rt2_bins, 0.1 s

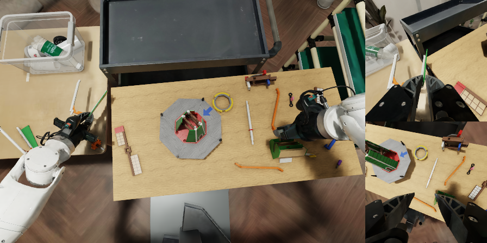R 422 -293 225, 11 22 -97, 33 -93 -18, 45. L 528 359 109, 75 -21 -63, -43 -88 -21, 3. Camera 308 22 861, 24 -1 -97, -4 -100 0

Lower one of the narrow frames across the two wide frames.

0 128 128 128 127 128 128 102 126 119 133 137 132 119 255
